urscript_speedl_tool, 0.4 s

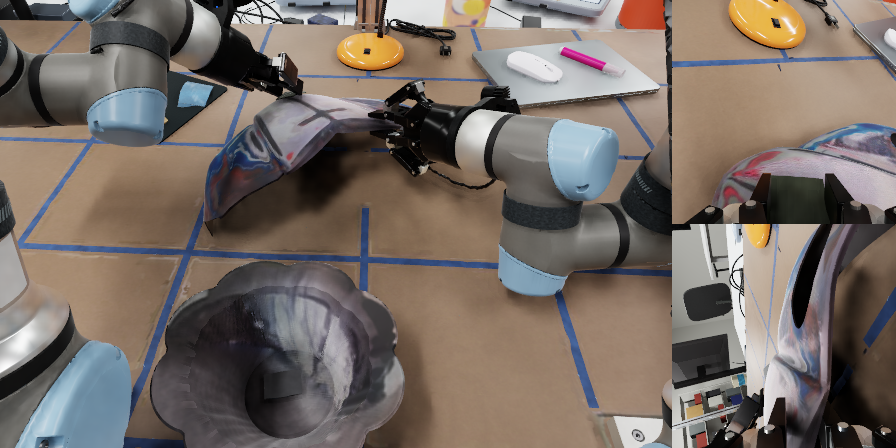R 60 394 572, -61 34 71, 13 93 -34, 22. L -80 386 657, 56 67 49, 82 -36 -44, 38. Camera 481, -1 73 68, 100 1 0

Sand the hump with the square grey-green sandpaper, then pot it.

speedl(in_tool([0.000, 0.000, 0.000, 0.00, 0.00, 0.00]), a=5) # right
rq_move(254) # right
speedl(in_tool([-0.011, 0.032, -0.009, 0.07, 0.05, 0.09]), a=5) # left
rq_move(254) # left
